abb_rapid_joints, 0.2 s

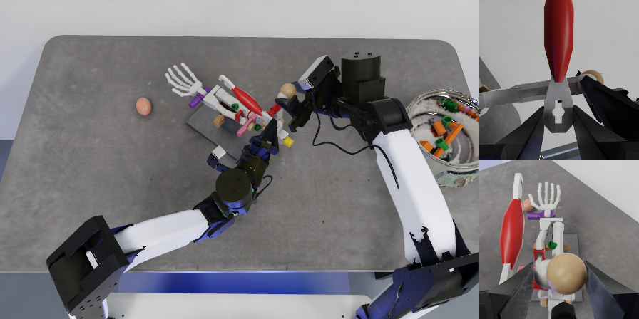R joints 15 98 102 -41 -31 -24, 444 -101 311, 52 66 -55, 79 -61 2, 41. L joints -55 105 63 51 -30 -71, 388 -74 272, 91 -40 8, -17 -19 97, 24. Camera -1 4 928, 43 -2 -90, 0 -100 2
T_ROB_R: MoveAbsJ [15.1,98.0,102.3,-40.7,-30.7,-23.5], vmax, fine, tool0;
T_ROB_R: g_MoveTo 41.3;
T_ROB_L: MoveAbsJ [-54.6,105.4,62.8,51.2,-30.1,-70.7], vmax, fine, tool0;
T_ROB_L: g_MoveTo 23.7;

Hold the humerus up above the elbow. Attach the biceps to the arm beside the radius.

T_ROB_R: MoveAbsJ [13.5,95.6,99.4,-40.8,-31.1,-24.4], vmax, fine, tool0;
T_ROB_R: g_MoveTo 0.0;
T_ROB_L: MoveAbsJ [-54.6,105.4,62.8,51.9,-30.3,-70.5], vmax, fine, tool0;
T_ROB_L: g_MoveTo 0.0;
